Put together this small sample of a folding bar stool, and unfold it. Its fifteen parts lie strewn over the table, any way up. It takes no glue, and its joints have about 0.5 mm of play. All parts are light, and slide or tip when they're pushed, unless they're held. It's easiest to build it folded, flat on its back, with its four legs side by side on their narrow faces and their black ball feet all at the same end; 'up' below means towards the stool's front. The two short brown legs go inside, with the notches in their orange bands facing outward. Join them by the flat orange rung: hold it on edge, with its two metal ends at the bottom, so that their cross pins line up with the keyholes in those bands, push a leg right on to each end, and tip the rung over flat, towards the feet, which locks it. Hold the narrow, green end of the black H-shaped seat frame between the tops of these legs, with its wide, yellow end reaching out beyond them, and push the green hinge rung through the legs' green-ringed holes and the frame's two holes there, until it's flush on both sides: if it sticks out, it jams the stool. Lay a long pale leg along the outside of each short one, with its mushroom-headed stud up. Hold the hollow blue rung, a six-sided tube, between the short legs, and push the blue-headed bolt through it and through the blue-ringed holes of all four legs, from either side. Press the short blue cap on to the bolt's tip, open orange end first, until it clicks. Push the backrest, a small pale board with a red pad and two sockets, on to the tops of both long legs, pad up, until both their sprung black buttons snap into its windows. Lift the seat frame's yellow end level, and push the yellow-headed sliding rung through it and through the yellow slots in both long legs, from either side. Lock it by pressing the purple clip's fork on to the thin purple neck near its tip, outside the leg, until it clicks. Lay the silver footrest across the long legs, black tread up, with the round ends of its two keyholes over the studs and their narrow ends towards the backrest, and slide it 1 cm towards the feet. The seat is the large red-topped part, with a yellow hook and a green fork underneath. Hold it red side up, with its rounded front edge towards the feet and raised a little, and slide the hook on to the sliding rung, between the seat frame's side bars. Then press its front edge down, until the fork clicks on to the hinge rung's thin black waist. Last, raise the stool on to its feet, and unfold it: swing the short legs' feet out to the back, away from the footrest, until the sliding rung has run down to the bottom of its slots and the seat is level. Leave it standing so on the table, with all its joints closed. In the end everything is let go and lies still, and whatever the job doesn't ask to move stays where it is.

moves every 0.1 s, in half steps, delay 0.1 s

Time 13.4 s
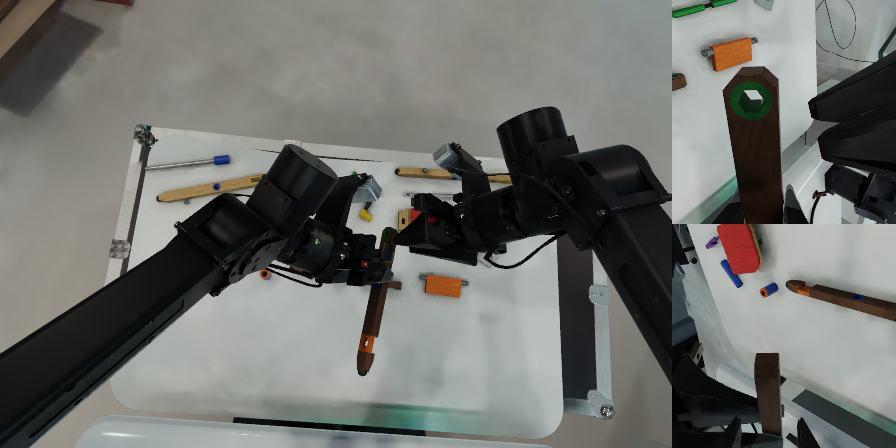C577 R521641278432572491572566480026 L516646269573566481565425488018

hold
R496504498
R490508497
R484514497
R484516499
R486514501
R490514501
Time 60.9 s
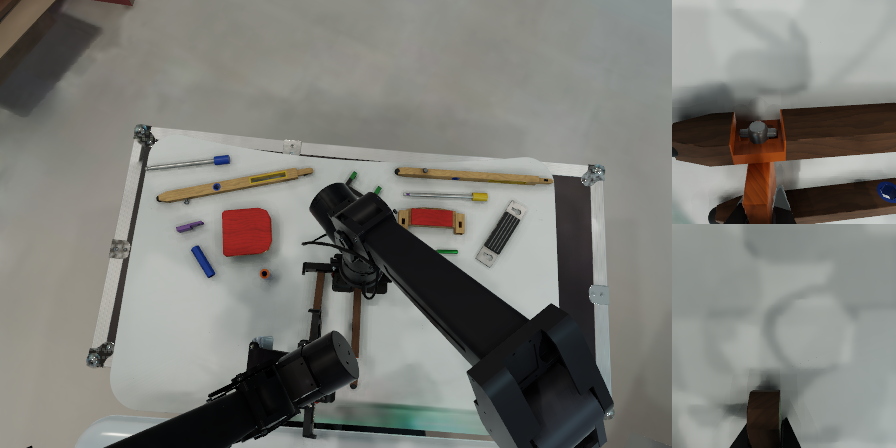C577 R509691269499598480600499494012 L499687240530595509508488599009

R501498512 L505498514524498499493
R503500510 L505500510516498499493
R502500506 L504500506510498497493
R504502502 L502500504504500498517
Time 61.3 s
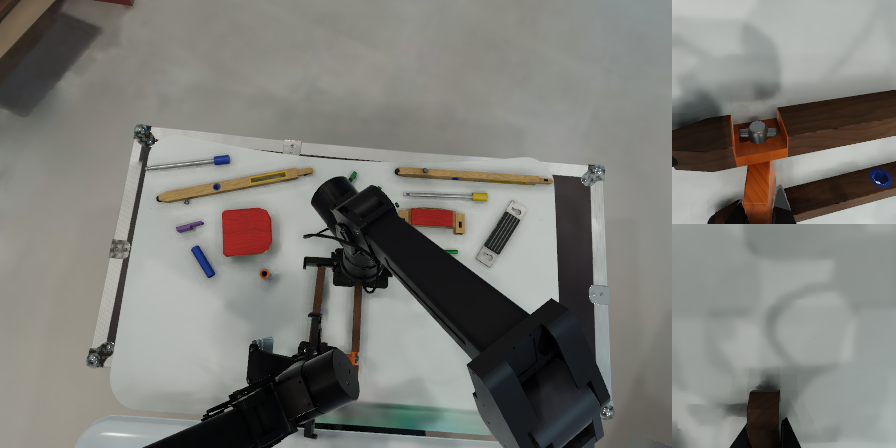C577 R509690271499598480600500493012 L499687242530593521507476597009

R504502502 L502500502502500498517
R504502502 L502498500496500500513
R510502503 L498498498490500503500
R510502505 L496496492476500503500
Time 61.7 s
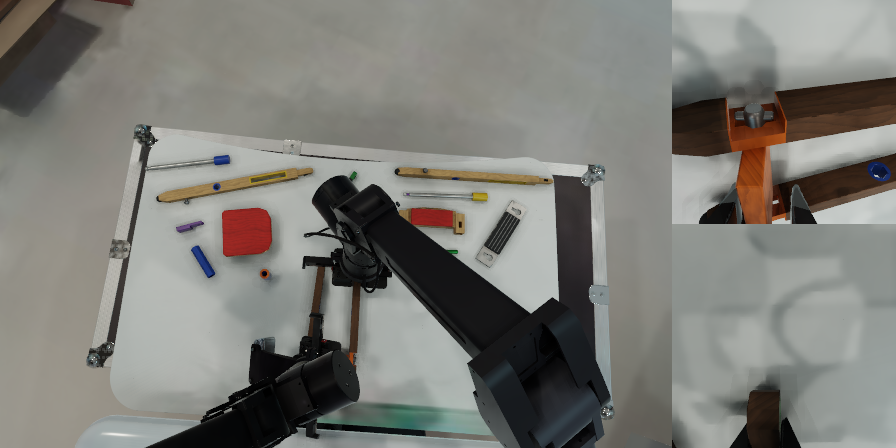C577 R509690270497598479600502493012 L500687242531593521507476597024

R510504505 L493496488466500504500
R510504503 L493496480464500504500
R508502503 L490498475468502506500
R508502502 L490496471480502505500
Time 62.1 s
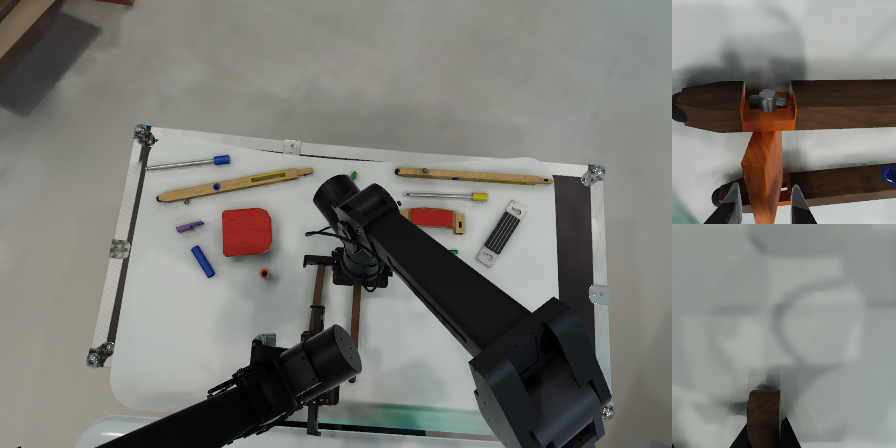C577 R509690271497598479600501492012 L500685240531595504506493600024

R506502502 L492492472488500503500
R504500500 L495484480
L495482488
L496484494
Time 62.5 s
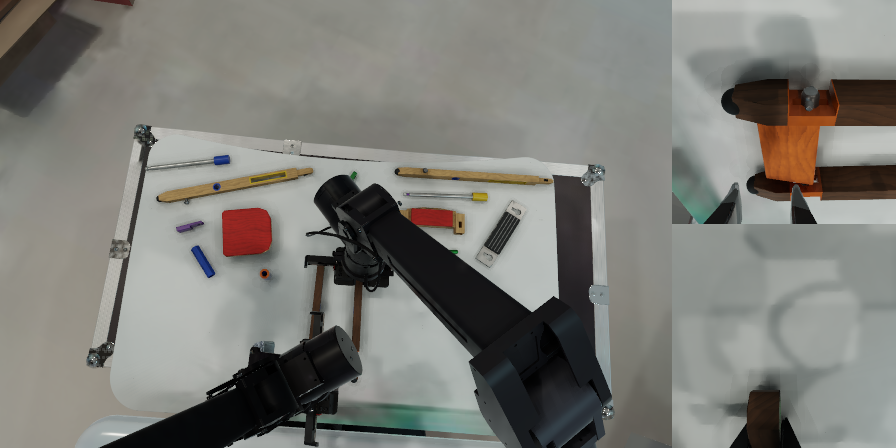C577 R510691271498598479600501493012 L500683236530595498507500600024

L498484496
L498488496
L498488496
L496486496
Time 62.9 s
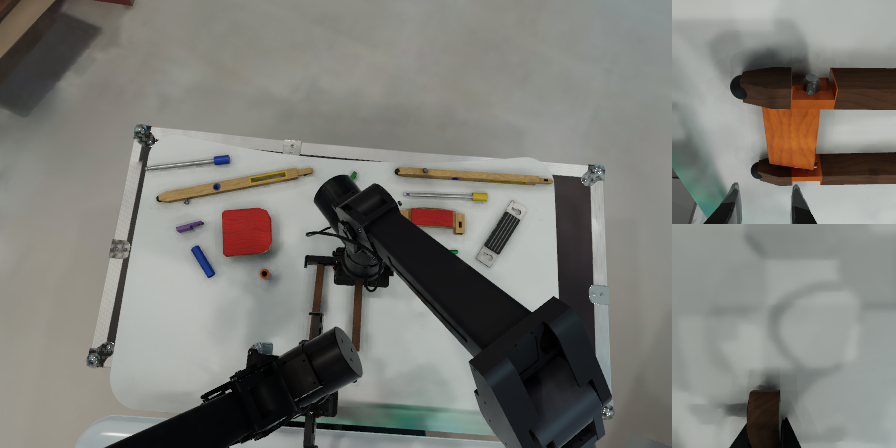C577 R510691271498598479600501493012 L499681236530595498507500600024

L498488498
L498494498
hold
hold
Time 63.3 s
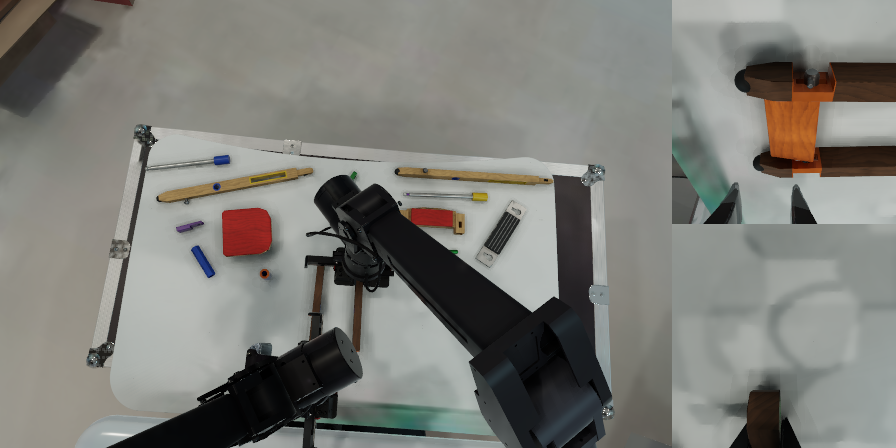C577 R510691271498598479600501493012 L499679236530595498507500600024

hold
hold
hold
hold
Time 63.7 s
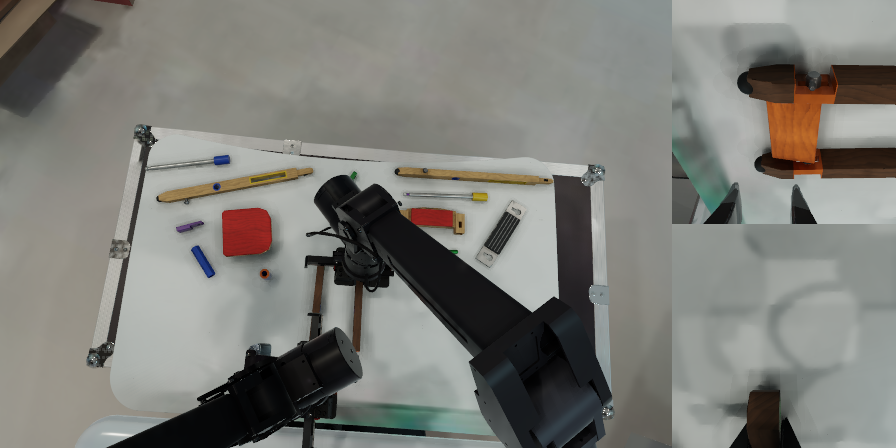C577 R510691271498598479600501493012 L499679236529596497507501600024

hold
R498498500
R498498500500500500514
R498498500500500502511
R494498500500502504509
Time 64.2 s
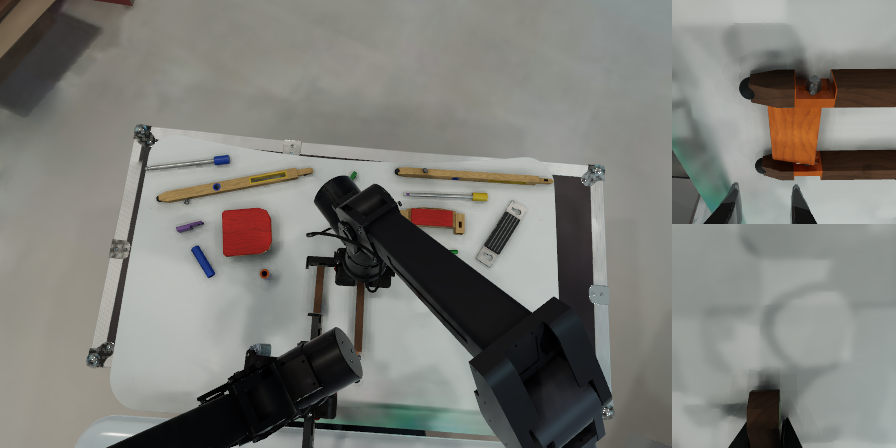C577 R511691271500598479600499493017 L499679236529596497507501600024

R492498502
R492498502
R494498502
R496498502500500502506
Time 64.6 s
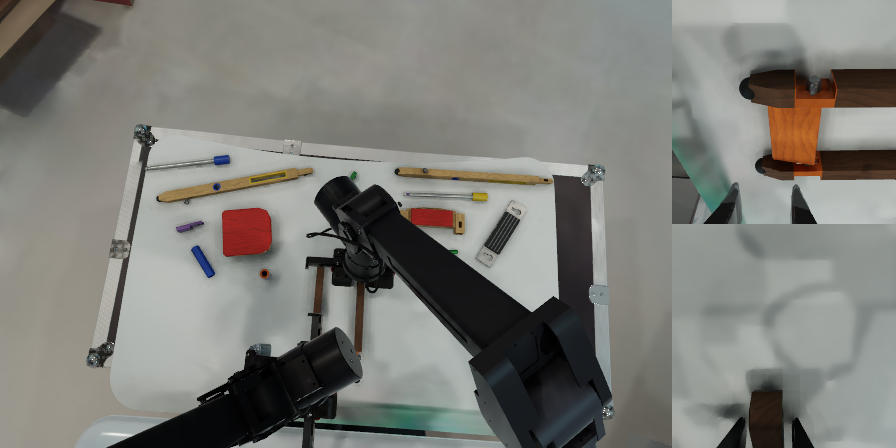C577 R510691271498598479600500493022 L499679236529596497507501600024

R496498500500500500506
R496498500500500500520
R496500498498500498517
R496500498498500498527
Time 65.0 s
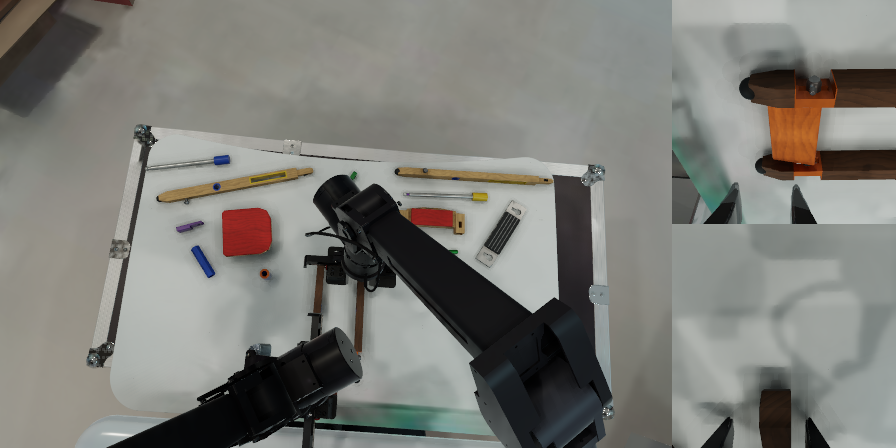C577 R509690271498598480600501493038 L499679236529596497507501600024

R496502496498500498519
R498506494498500498525
R496506494498498498516
R492506497498500498512
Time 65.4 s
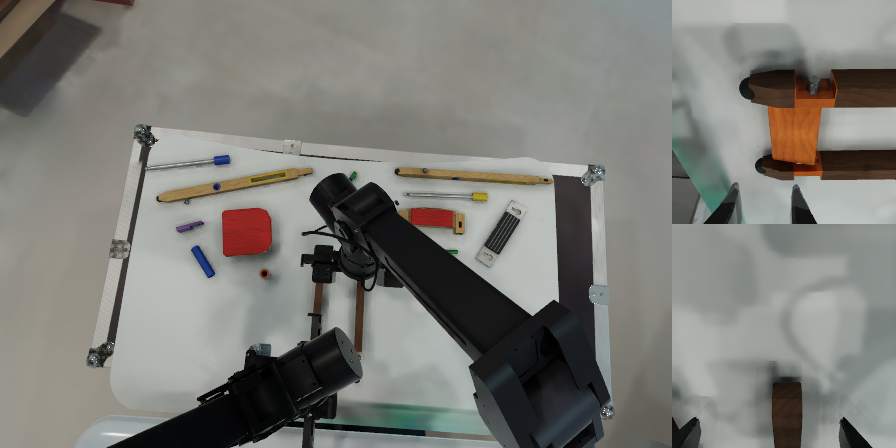C577 R508689271497598480600501493071 L499679236529596497507501600024

R490506497498500498505
R488506497
R488506497
R490508495
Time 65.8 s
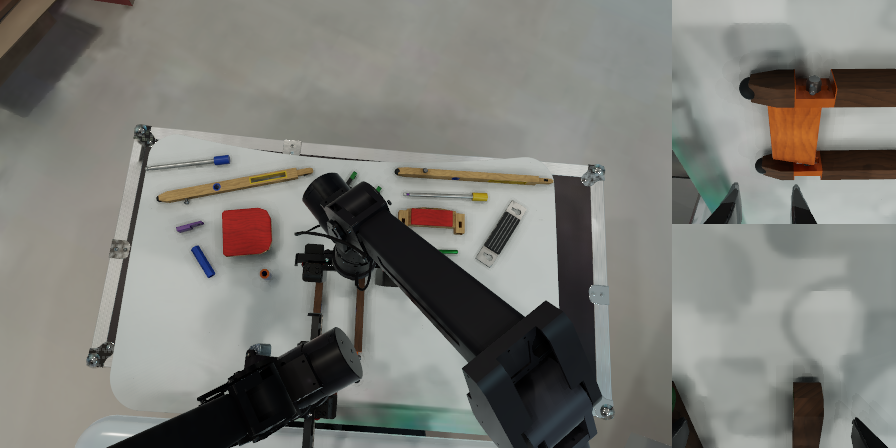C577 R506689272497598480600501493079 L499679236529596497507501600024

R494508494
R498508494
R500506496
R502506496
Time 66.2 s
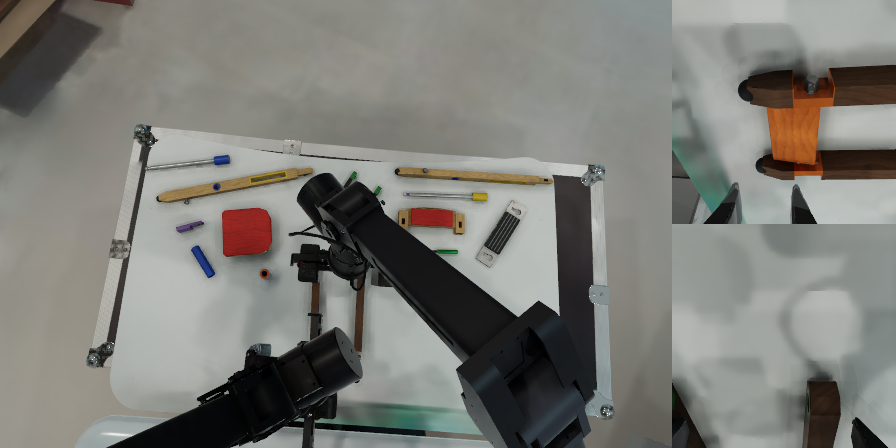C577 R504689272498598480600501493079 L499679236529596497507501600024

R502508496
R502506496
R500504498
hold
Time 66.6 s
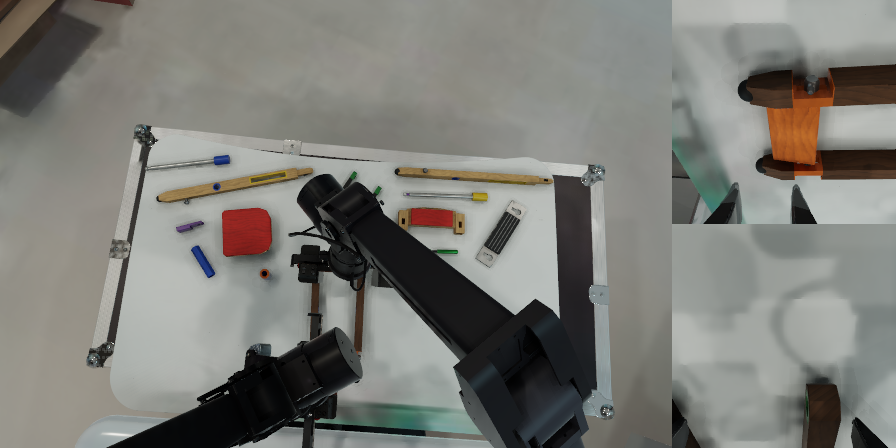C577 R505690271498598479600501493079 L499679236529596497507501600024

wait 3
R500488500
R500476500
R500462500
R500452502
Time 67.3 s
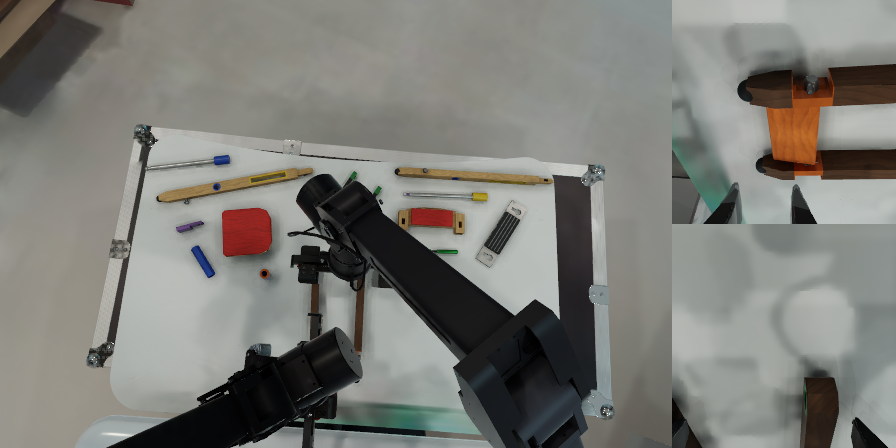C577 R505688271499598478600500493079 L499679236529596497507501600024

R504460526516508497500
R507476550528518494500
R512488597551534485495
R516492633571548478495
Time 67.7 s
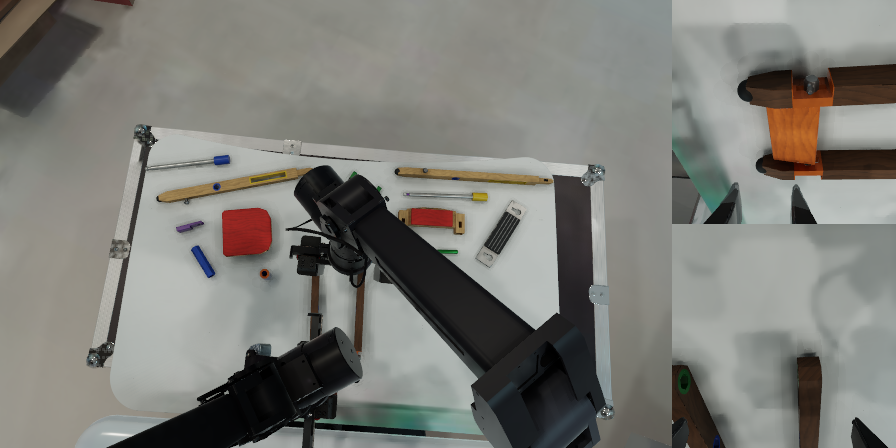C577 R505683276501599488599498486078 L499679236529596497507501600024

R520490653581556475495
R520490655583558475500
R517494617565546480500
R515492585549534485500
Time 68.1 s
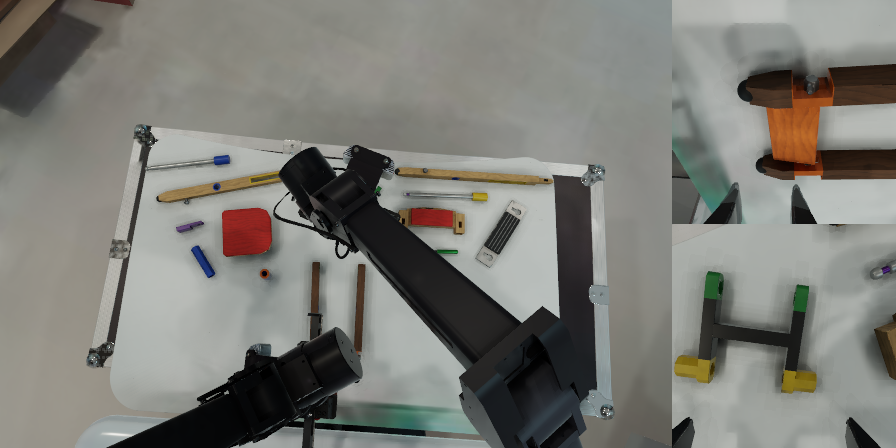C577 R508683300518594530589496456073 L499679236529596497507501600024

R509490546528518492500
R505490524514508495500
R505492512506502498500
R504494508506502498500
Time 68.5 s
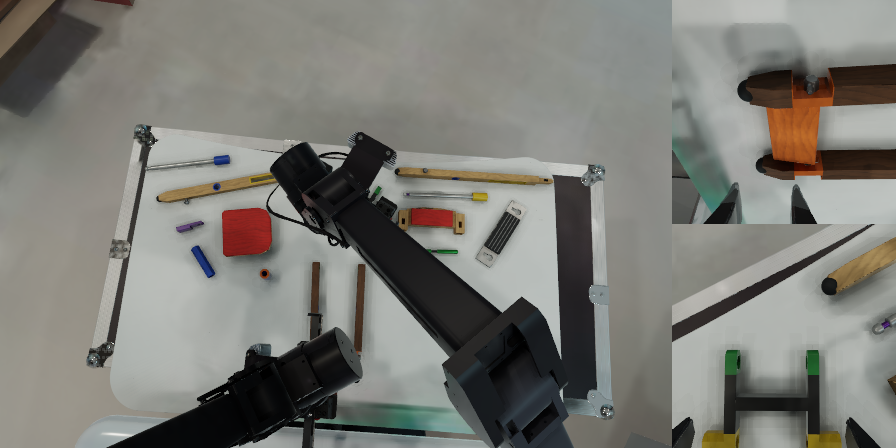C577 R509682308526588540584500446073 L499679236529596497507501600024

R504494506
R504494508
R502494506
R500494504
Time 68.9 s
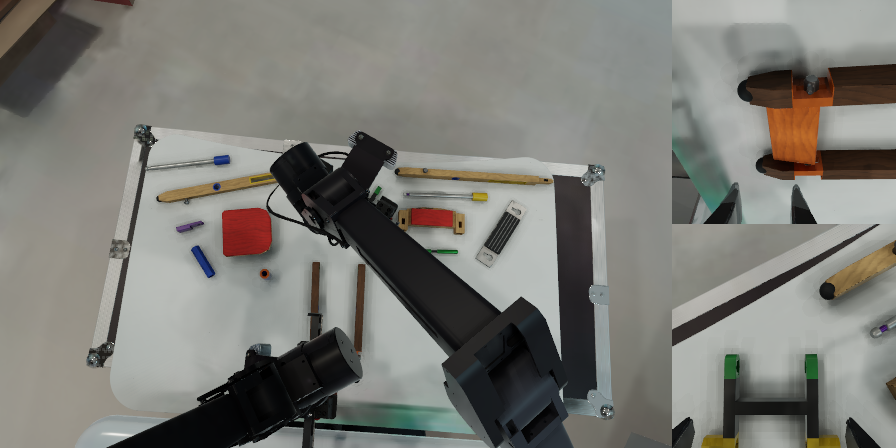C577 R510682308527587541584500446073 L499679236529596497507501600024

R500496502
hold
hold
R502506504
R504514506
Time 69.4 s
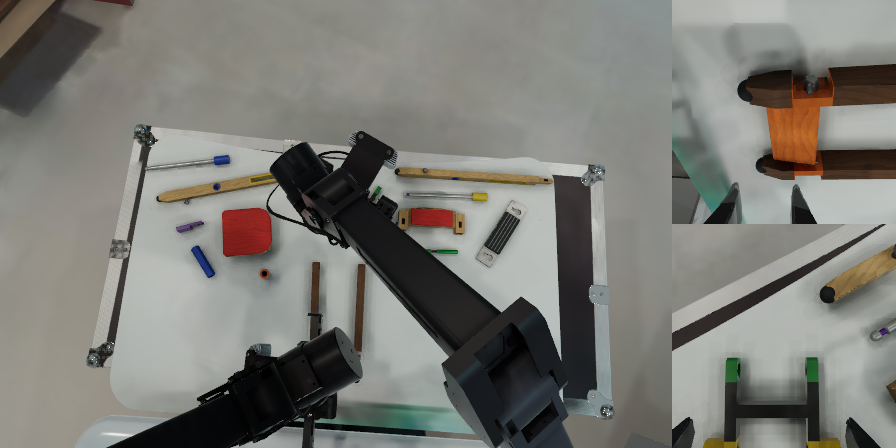C577 R510682308527587542584500446073 L499679236529596497507501600024

R506522508
R509526509
R508530507
R506528504
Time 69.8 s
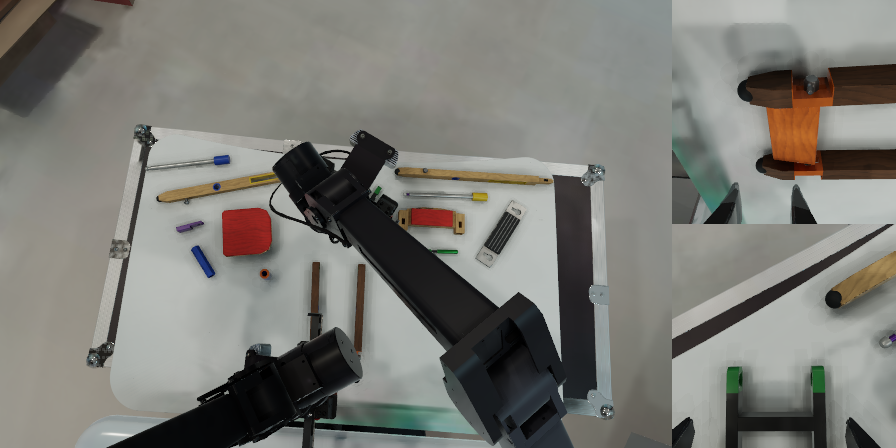C577 R510684310527586543584501445073 L499679236529596497507501600024

R504522504
R506522504
R506524504
R506522504
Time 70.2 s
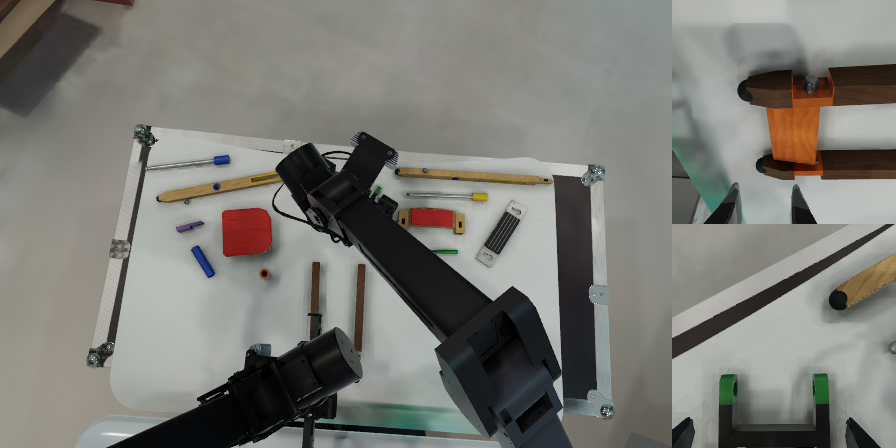C577 R511687311527586543584501445073 L499679236529596497507501600024

R504518500
R504512500
R504510500
R504510498
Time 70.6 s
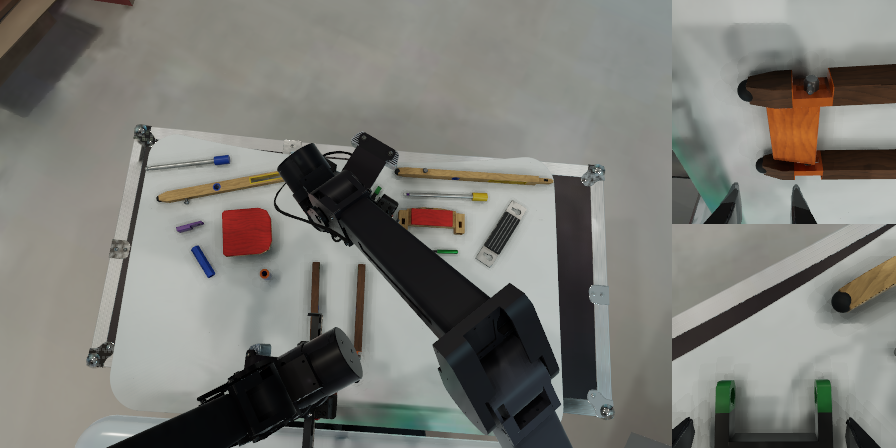C577 R511689311527586543584501445073 L499679236529596497507501600024

R504510498
R504510498
R502508500
R500506500
R498502498
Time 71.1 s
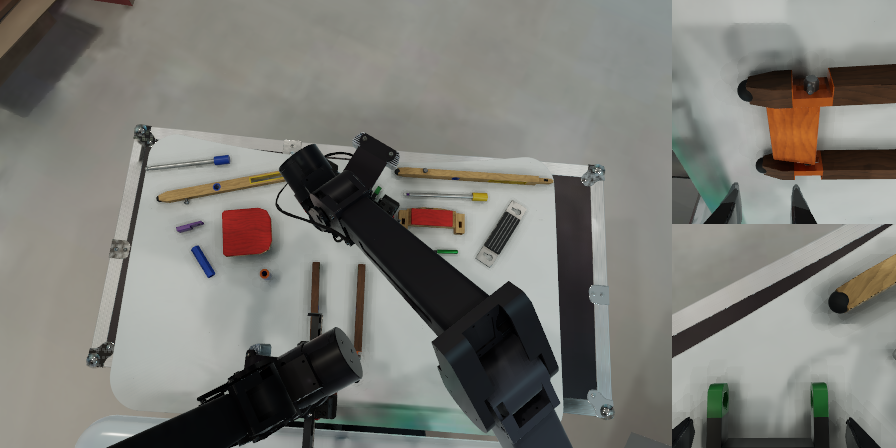C577 R511690311528586542584500445073 L499679236529596497507501600024

hold
hold
R498498500500500500460
R500498500500500500460
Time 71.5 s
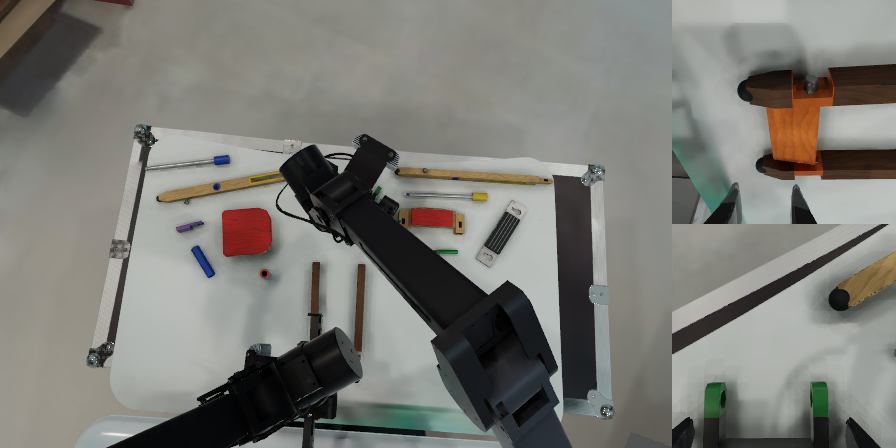C577 R511690311527586542584500445066 L499679236529596497507501600024

R500500500500500500460
R500500498498500500460
R500500498498500500460
R500500500500500500460
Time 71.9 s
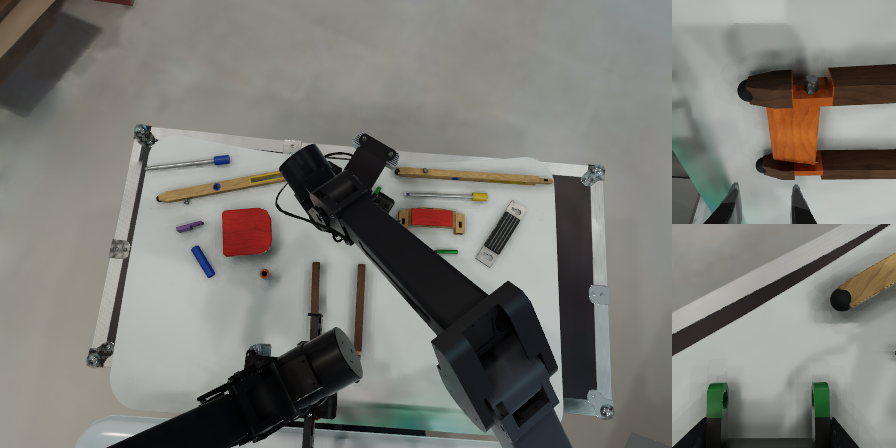C577 R511690311527587542584500445057 L499679236529596497507501600024

hold
hold
R502492500 L498490508510508495500
R500482500 L497478516519514491500
R500470500 L496454534541530481500
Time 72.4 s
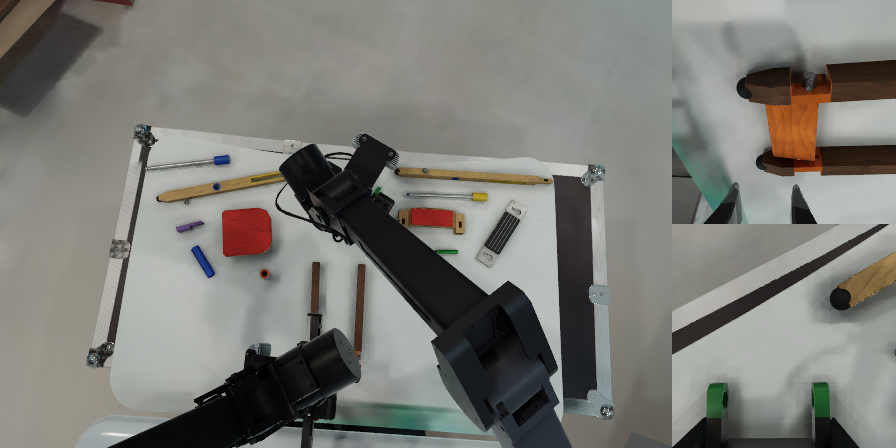C577 R511690311527587542584500445057 L499678236531595499509498600024

R500458500 L495436548556542472500
R500448492497502512490 L498420558568552466500
R499444480491504523490 L500414560572556463500
R499428456479506543490 L500410560576558463500
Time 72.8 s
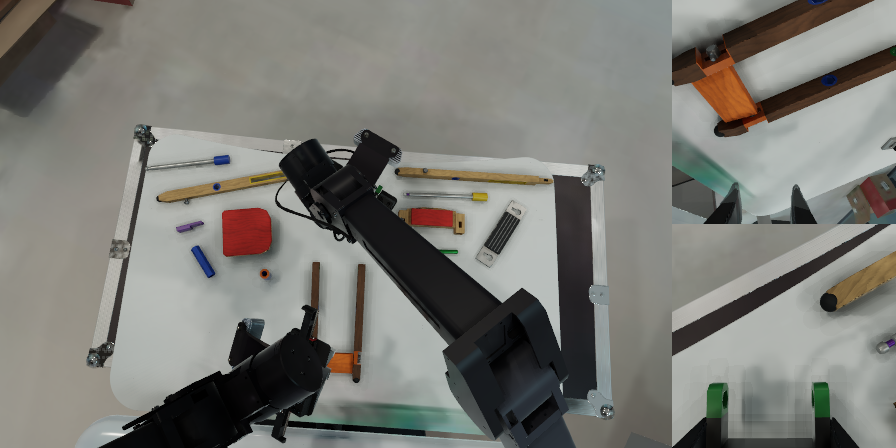C577 R511684309524588540584502445057 L498665244550585518529464588024

R500412436468510558490 L502408558576560463500
R495396422460510573490 L501406556578560461500
R493390414459512577490 L503404554580562461500
R492390408457512579490 L503402550580562461500
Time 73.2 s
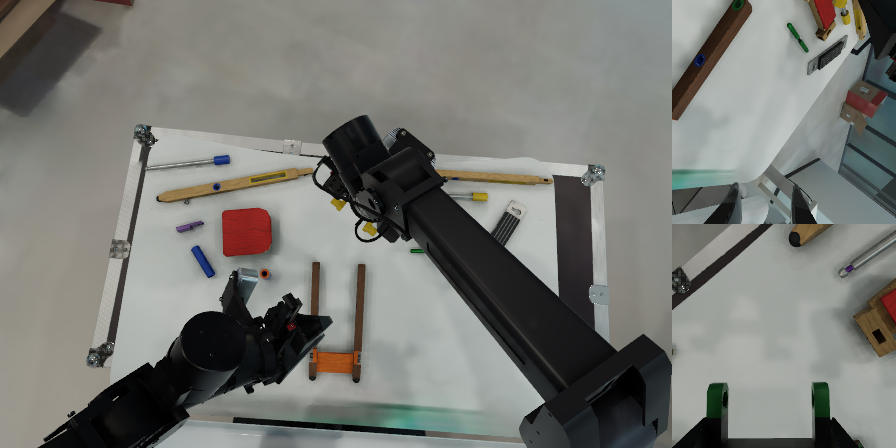C577 R512667298491597521576520438057 L497650255576559528540424551024

R490388406455510581490 L501400548580562461500
R488386407455510581490 L503402544580562461500
R488384407455510581490 L505400544580560461500
R488386411457508579490 L518418531566550466500
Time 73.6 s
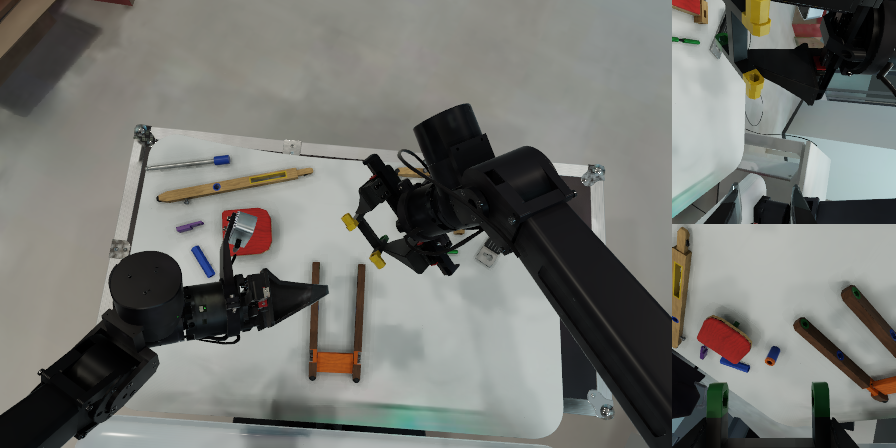C577 R511647282447585499555534424057 L496633264595528515528404500024

R489390419459508577490 L527438522552538473500
R490414438470506558490 L533466510533522484500
R491434456479504543490 L530482506519510491500
R493460478490502525490 L520490501510504495500
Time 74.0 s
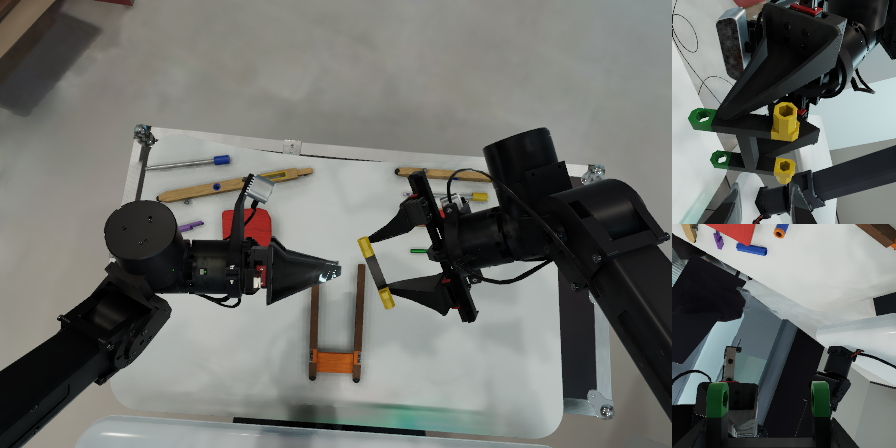C577 R510631269418556488536534413057 L501624268599512500511405471024

R495478490495500514490 L508494503506502498500
R496486496498498508490 L502494506506500498500
R496488496498498506490 L502496504
R496488496498498506490 L500496502
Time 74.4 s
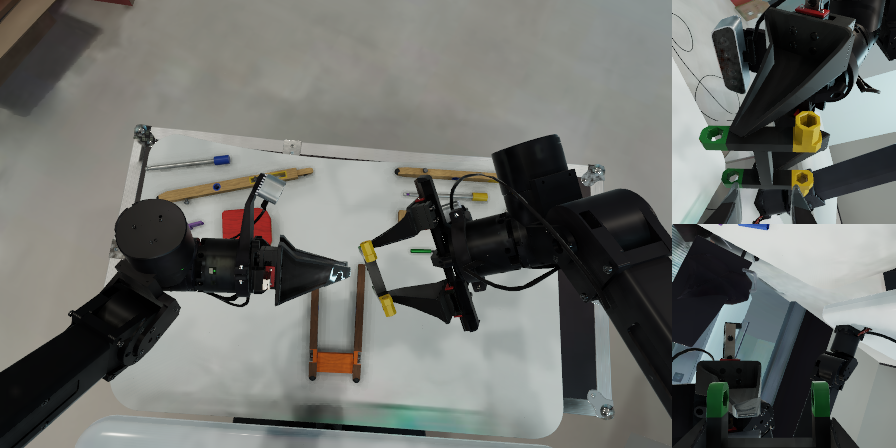C577 R510629268415551487533534412057 L503624268599511498510405469024

R496488496498498506490 L500494502
R498492498 L500496502
R498496500
R500498500
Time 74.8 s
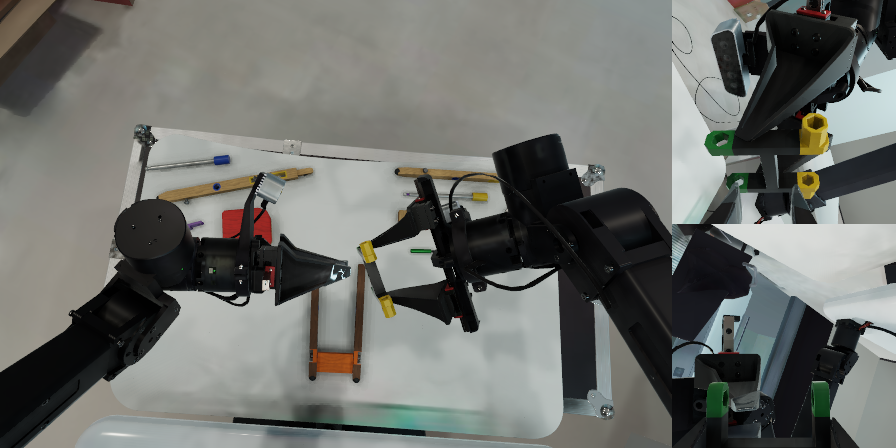C577 R510627267414549486533534412057 L503624268599510499509406468024

hold
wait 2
L508500500
L516500499
L524500499
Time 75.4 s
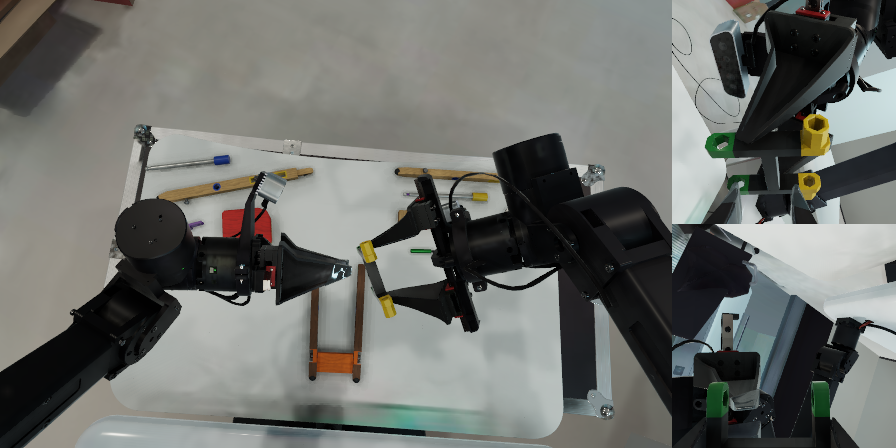C577 R510627267414549486533534412057 L504623268599510498509406467024

L524500503498496500500
L520500505
L518500505
L514500503
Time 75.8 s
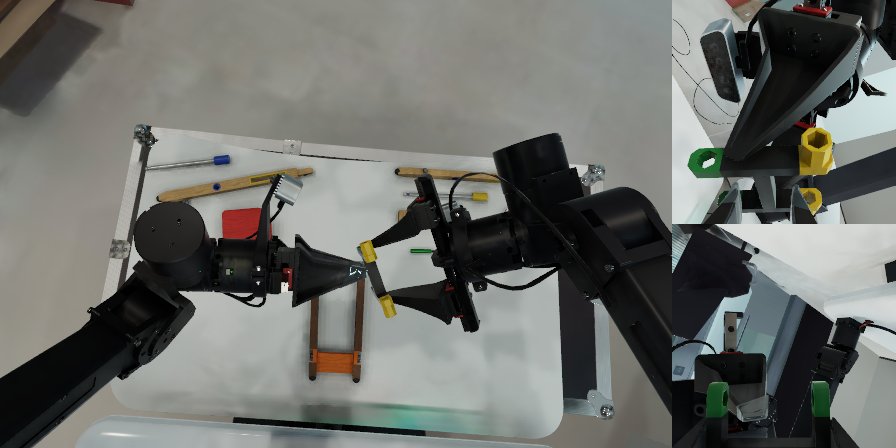C577 R510627268414549486533534412057 L508624268599510498509406467024

L514502501
L516502503
L514500503
L508500503
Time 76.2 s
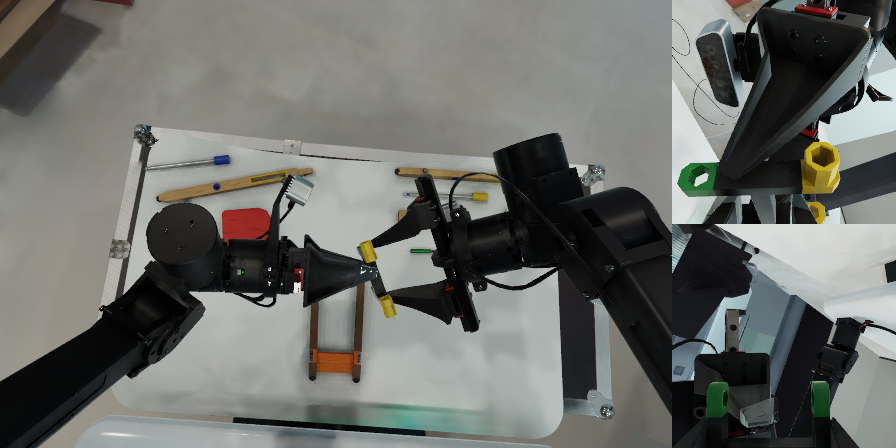C577 R510627268414549486533534412057 L510624268599510498509406467024

L502500504
hold
hold
L502500502498498500476
L502500502500498500476
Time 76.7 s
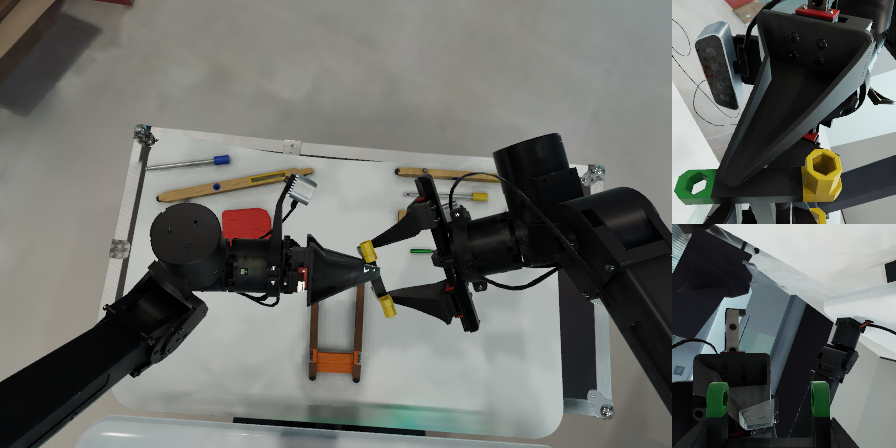C577 R510627268414549486533534412057 L511624268599510499509406467018

L500500500500498500489
L500500500500498500494
L500500500500498500494
L500500500500498500494
R498500500500502500514
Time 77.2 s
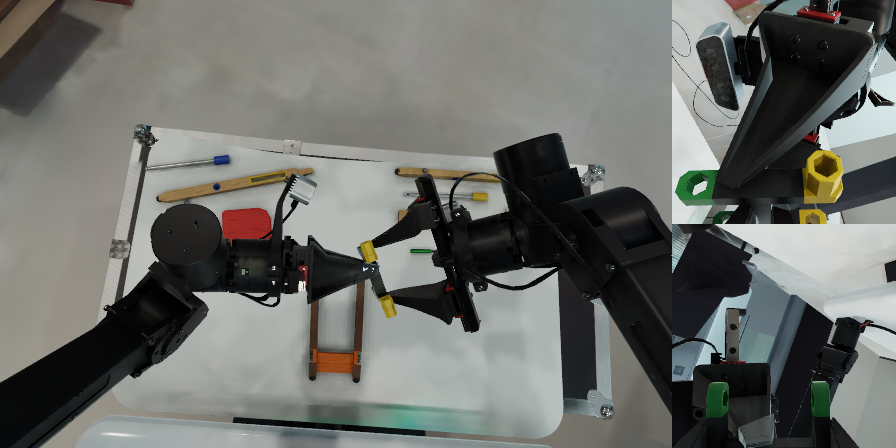C577 R510627267414549486533534412057 L511624268599510499509406468007

R498500500500502500514
R498500500502500500512
hold
hold
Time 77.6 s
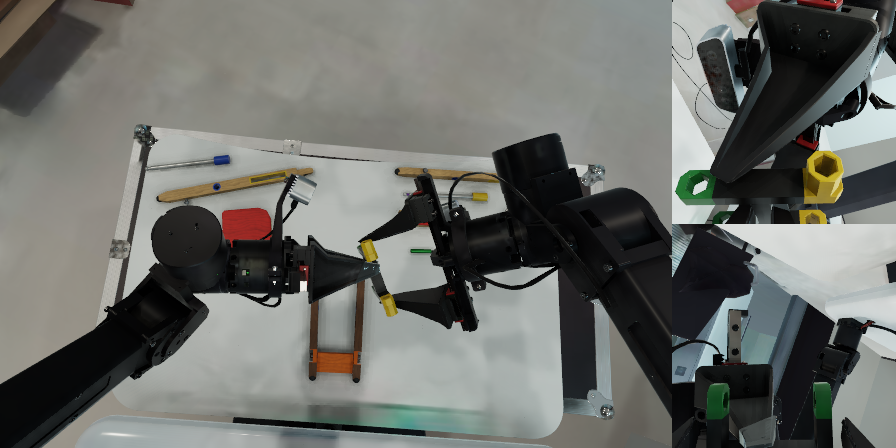C577 R509627268414549487533534412069 L511624269599510501510406468008

hold
hold
R510498499
R518492501
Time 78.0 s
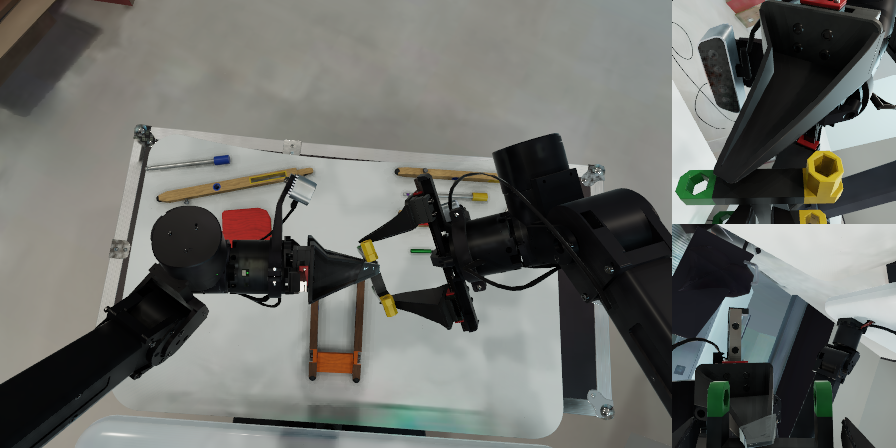C577 R509627268414549487533534412069 L511624268599510501510406468008

R526486504
R526484506
R522488505
R518494503
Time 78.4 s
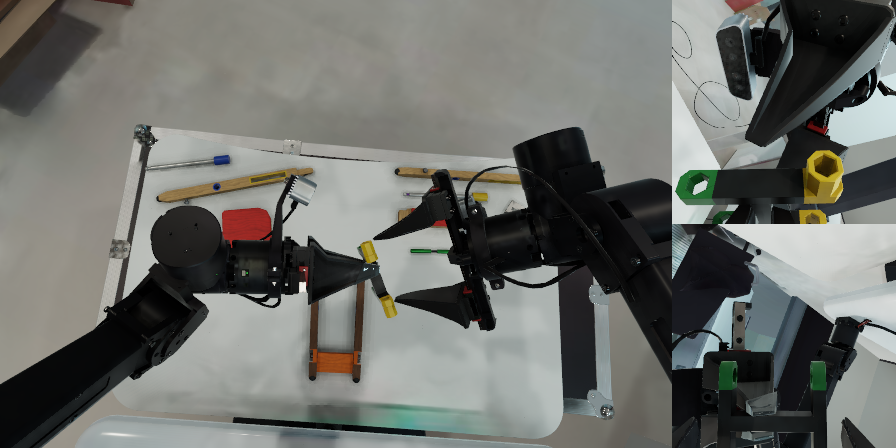C577 R514624268414549487533535412069 L511624268599510500510406468008

R514494501
R510496501
R510496503
R510496503
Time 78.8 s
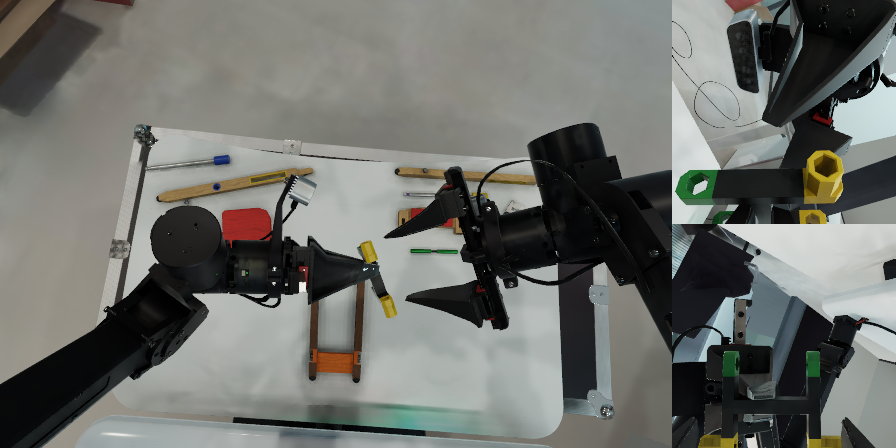C577 R516623268414549487533535412069 L511624268599510500510406468008

R512494503
R510496503
R506498502
hold
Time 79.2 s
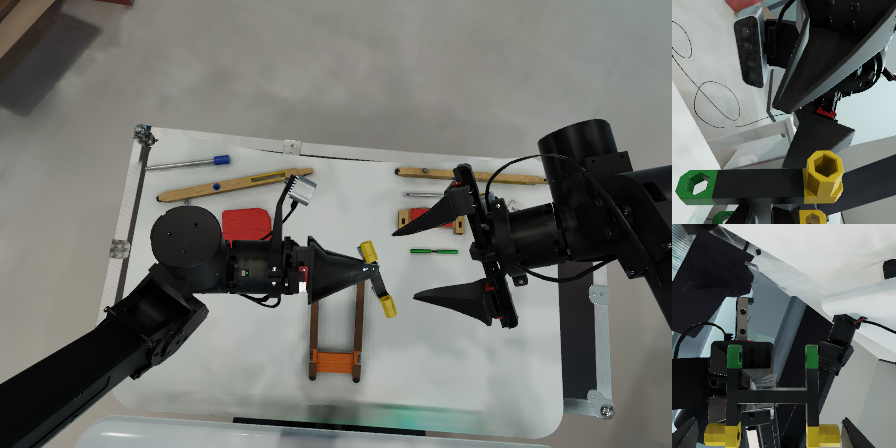C577 R518622269414549487533535412069 L511624268599510500510406468008

hold
hold
hold
hold
hold
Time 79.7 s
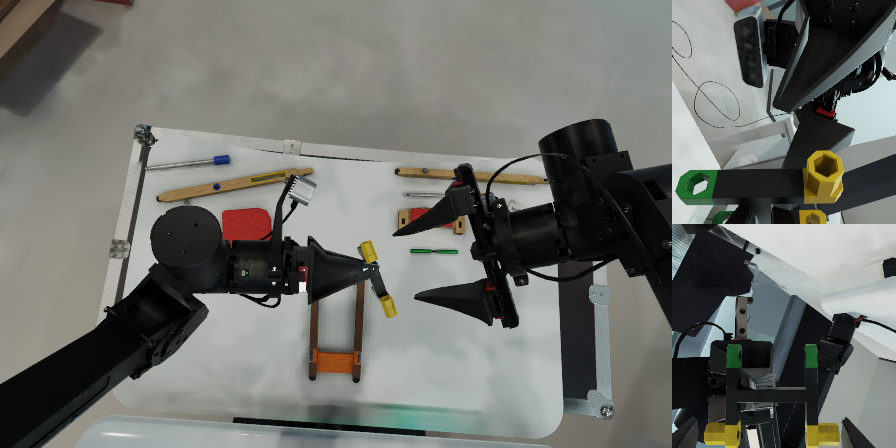C577 R518622269414549487533535412069 L511624268599510500510406468008

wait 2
R504510504508492500500
R510520505516484499500
R524544506538468500491
R535560510554454499491
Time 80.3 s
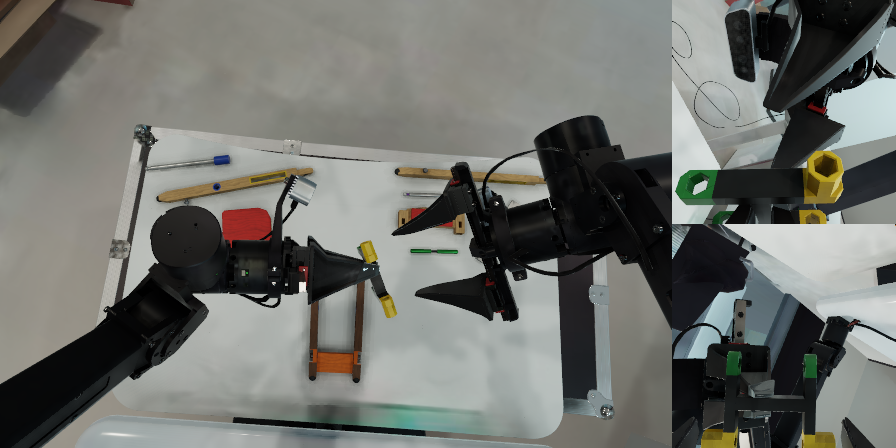C577 R519624269414549484539541417067 L511624268599510500510406468008

R543574513568442496486
R547578513576434495491
R549580511580432495487
R549580511580430497491
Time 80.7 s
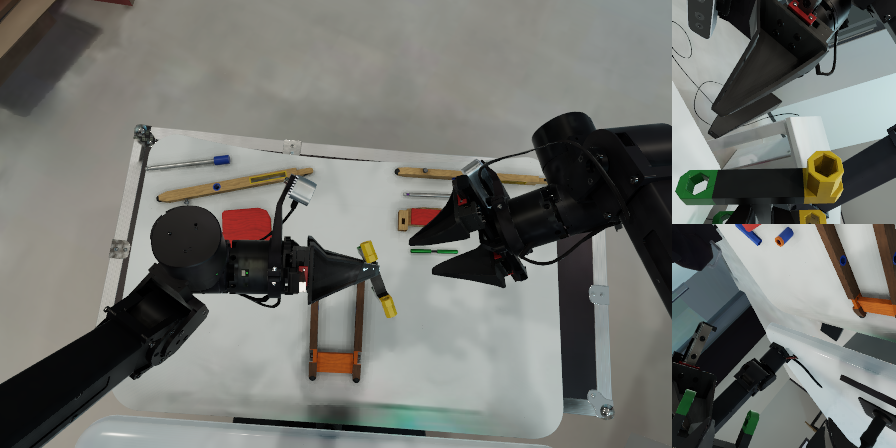C577 R527637273421556478560567456051 L511624268599510500510406468008

R547582515578432497487
R547584517578430497491
R549584519580432495487
R549582519580432495491
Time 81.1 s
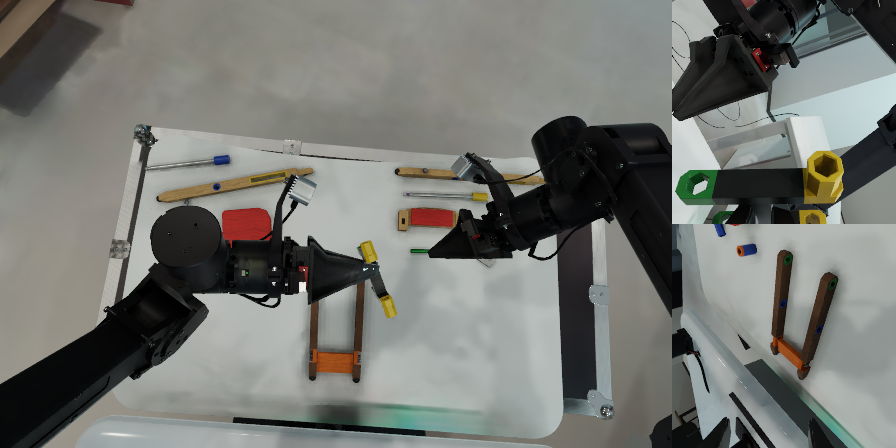C577 R535651276430568477565574517035 L511624268599510500510406468008

R549582521580432495489
R550582523578430495494
R550582523578430495495
R548582523578432495500
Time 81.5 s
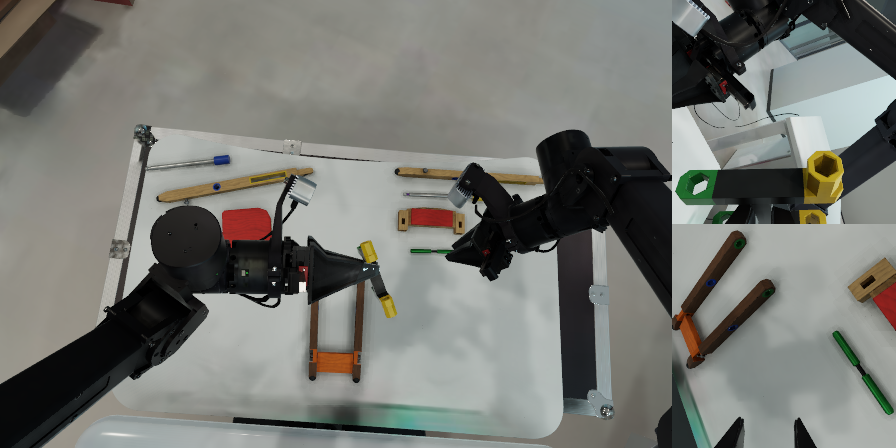C577 R543666279439577484546551572023 L511624268599510500510406468008

R546578523576434495500
R544572525572438496500
R533554520556452497500
R525540514540466496500
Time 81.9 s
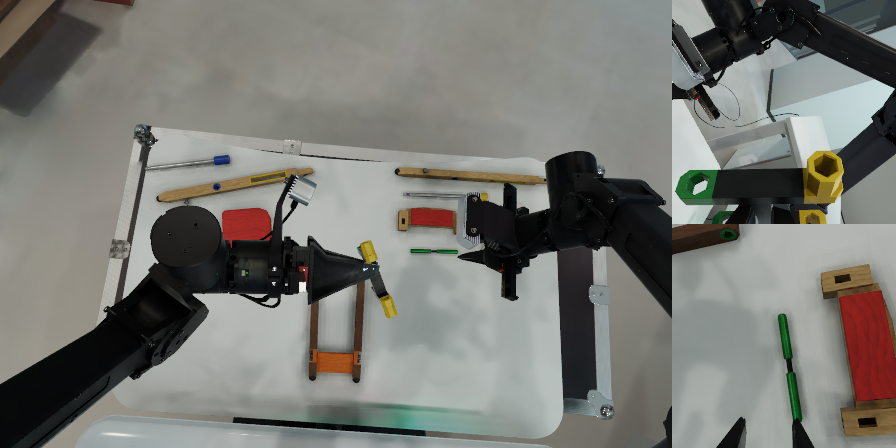C577 R550679283442581497513513598022 L511624268599510500510406468008

R514520507522482497500
R506510502508492498500
R502506498
R502504498
